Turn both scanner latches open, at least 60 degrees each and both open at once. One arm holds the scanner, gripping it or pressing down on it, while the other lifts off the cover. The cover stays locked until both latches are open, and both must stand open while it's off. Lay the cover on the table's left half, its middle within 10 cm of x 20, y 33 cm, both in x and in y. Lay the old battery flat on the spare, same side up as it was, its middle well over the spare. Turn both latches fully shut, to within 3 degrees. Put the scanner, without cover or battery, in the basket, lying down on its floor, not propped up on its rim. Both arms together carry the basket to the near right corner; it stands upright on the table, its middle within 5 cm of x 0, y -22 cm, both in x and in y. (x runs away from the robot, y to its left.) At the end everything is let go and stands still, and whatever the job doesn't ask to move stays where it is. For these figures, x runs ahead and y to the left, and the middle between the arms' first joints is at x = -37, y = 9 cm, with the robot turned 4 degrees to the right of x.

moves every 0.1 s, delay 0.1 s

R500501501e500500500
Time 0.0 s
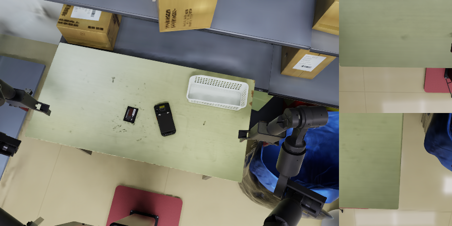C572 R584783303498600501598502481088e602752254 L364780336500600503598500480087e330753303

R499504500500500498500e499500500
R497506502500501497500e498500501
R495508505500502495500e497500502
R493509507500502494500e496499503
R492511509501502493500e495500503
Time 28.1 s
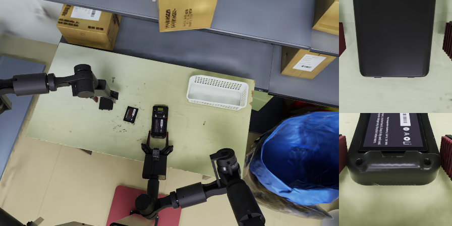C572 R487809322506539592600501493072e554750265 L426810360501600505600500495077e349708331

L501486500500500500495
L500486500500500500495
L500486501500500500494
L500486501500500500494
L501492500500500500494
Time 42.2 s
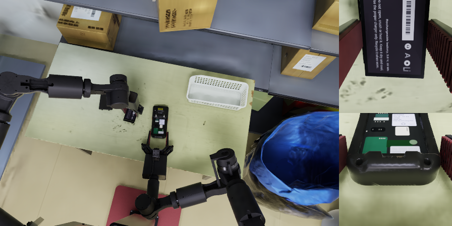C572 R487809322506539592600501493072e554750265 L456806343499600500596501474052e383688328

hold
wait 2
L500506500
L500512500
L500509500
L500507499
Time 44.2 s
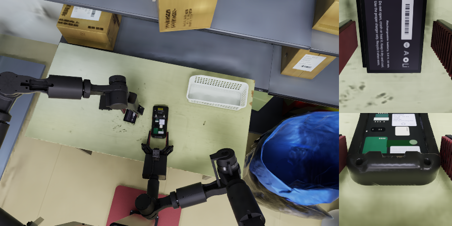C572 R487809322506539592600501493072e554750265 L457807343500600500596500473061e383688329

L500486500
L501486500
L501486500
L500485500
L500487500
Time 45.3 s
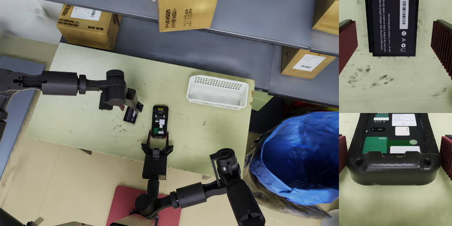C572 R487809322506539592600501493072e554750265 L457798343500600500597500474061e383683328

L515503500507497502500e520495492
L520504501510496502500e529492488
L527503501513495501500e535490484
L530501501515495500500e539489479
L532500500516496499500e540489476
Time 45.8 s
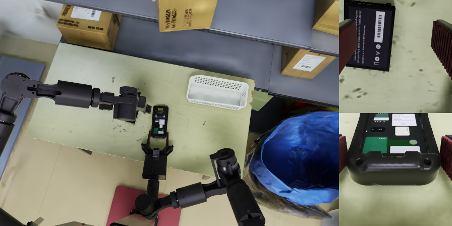C572 R487809322506539592600501493072e554750265 L468799344497598519599506487061e397679321

L533498501517497498500e540490473
L532497500516498497500e537491472
L530495500514499496500e532492472
L525495500512499496500e526493475
L519496499509500497500e520496480
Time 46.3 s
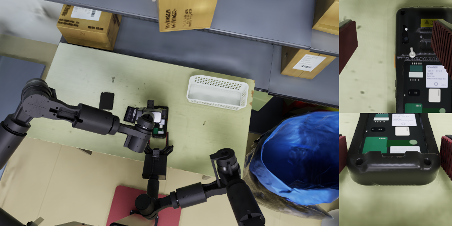C572 R487809322506539592600501493072e554750265 L483798345501589545600501495061e413675309

L512497499506501498500e512498488
L504498500e505500495
L500500500
hold
hold
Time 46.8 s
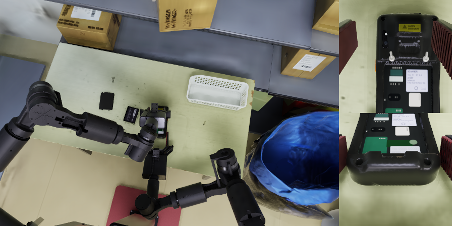C572 R487809322506539592600501493072e554750265 L486797344503587550600500495061e417674305

hold
L502502500
L503505500
L502506499
L502506499
L502505499
L502505499
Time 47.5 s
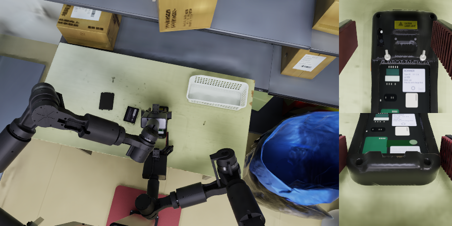C572 R487809322506539592600501493072e554750265 L487799344503587550600500494061e418675304

L501505499
L501504500
L501503500500501501500
L501503499
L501503499
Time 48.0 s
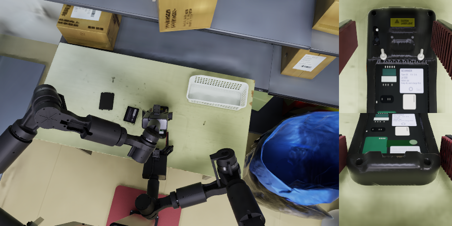C572 R487809322506539592600501493072e554750265 L488801344503587550600500494061e419677304

L501502500
L501502500
L501503500
L501503500
L501502499
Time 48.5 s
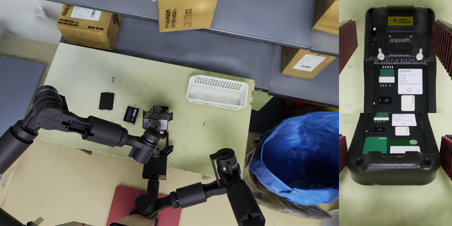C572 R487809322506539592600501493072e554750265 L489802344503586550600500494061e420678303

L501502499
L501503500e498504504
L501503500e497504504
L501503499
L500502500500501500500
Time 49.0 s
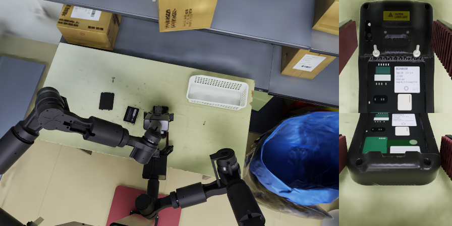C572 R487809322506539592600501493072e554750265 L490804343503587550600500494061e420680304

L500501500
hold
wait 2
L494500501
L488501501
L486501502
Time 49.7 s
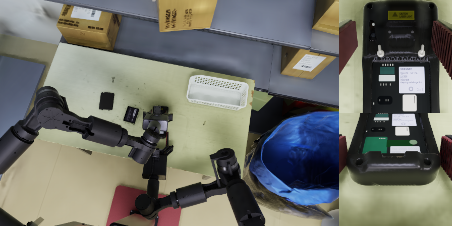C572 R487809322506539592600501493072e554750265 L487804344503587550600501493061e419680305

L487500503
L492504502
L497508500
L499506499
hold
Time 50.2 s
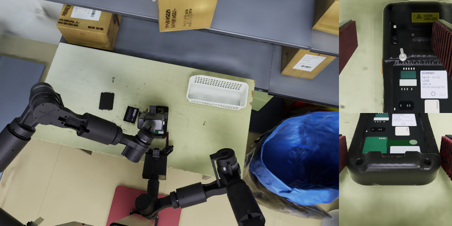C572 R488809322506539592600500493072e554750265 L484805345503586550600500493061e417679307

L505501499
L510501497
L507501496
L505501497
L505501498
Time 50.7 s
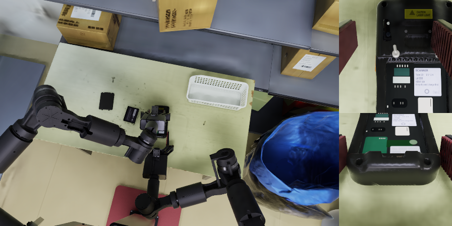C572 R488809322507539592600500492072e554750265 L486806344503586551600501493061e418680305

L504500495
L502499493
L501499494
L501500494
L501501495
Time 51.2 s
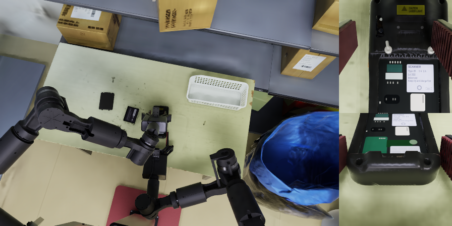C572 R488809322507539592600500493072e554750265 L487805343503586551600500494061e419680304

L501501497
L502495500
L504490502
L504490502
L503495503
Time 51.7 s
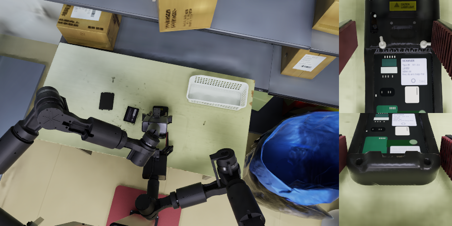C572 R487809322506539592600500493072e554750265 L489803341503587550600501492061e419680304

L503498502
L503499502
L503500501e498505503
L503500501e498505503
L502501501
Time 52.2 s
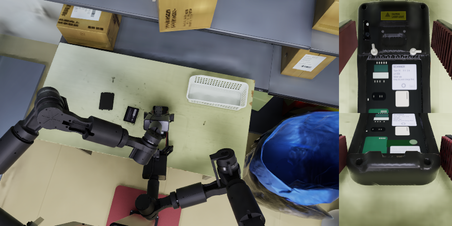C572 R487809322506539592600500493072e554750265 L490802343504587550600500493061e419680304

L502500501
hold
L501501500
L500502501
L500503501
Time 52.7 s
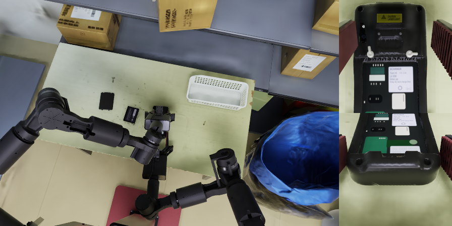C572 R487809322506539592600500493072e554750265 L491802343504587550600500493061e420681304

L500503501
L500503500
L500502500
L500502501
L500502501
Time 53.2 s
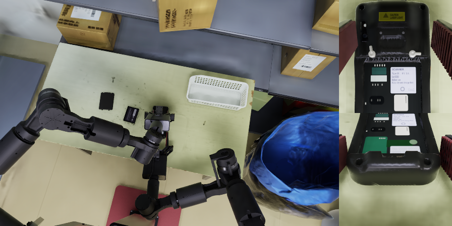C572 R487809322506539592600500493072e554750265 L490804343503587550600500493061e420682304

hold
hold
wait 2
L506501499
L511501498
L514501497
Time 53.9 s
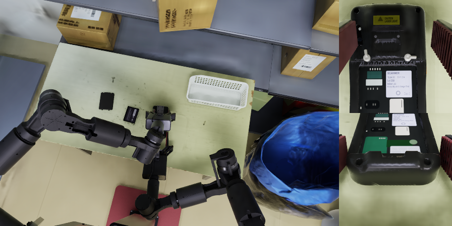C572 R487809322506539592600500493072e554750265 L493804344504586550600500492061e421683303

L513502496
L508501497
L502504500
L500507502
L500504501
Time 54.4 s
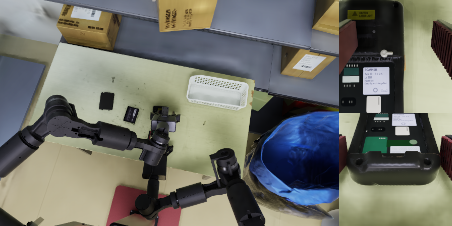C572 R487809322506539592600500493072e554750265 L496806343503586550600500493061e423686300

hold
L496500501
L492499502
L491498502e491498510
L493499501e492500509
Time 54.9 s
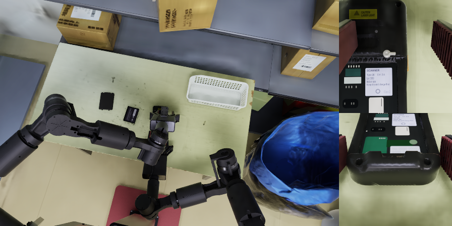C572 R487809322506539592600500493072e554750265 L495805343504586550600500492061e422686302

L494501500
L496500497
L498500495
L499500496
L500500496
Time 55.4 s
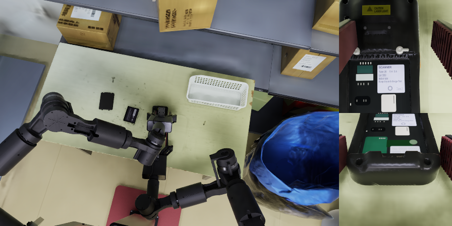C572 R487809322506539592600500494072e554750265 L493806343504586550600500492061e421686304

L500500495
L500500495
L500500496
hold
hold
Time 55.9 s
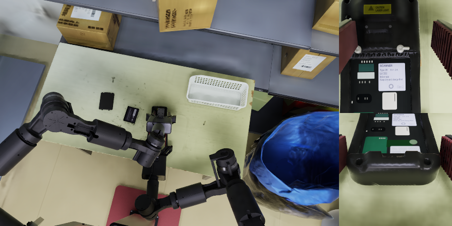C572 R486809321505539592600500494072e553750265 L492805342503586551600501492061e421685304

L498495501
L497490503
L498491502
L499495502
hold
hold
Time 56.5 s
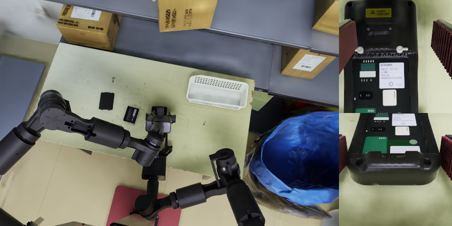C572 R486809321505539592600500494072e553750265 L492803342504586550600500493061e420683304

hold
L498499501
L496499502
L496498503500499500500
L497498503
L497499502
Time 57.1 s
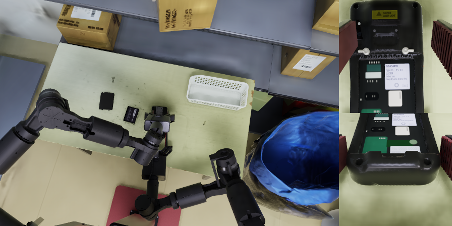C572 R486809321505539592600500494072e553750265 L491802342503587550600500493061e419682305

L497499502
L498498502
L498499502
hold
L499501501
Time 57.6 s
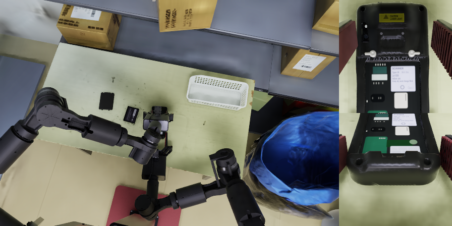C572 R486809321505539592600501494072e553750265 L489802343503587550600500493061e418682306

L500503500
L500503500
L500502500
L500502500
L500503500
L500503500
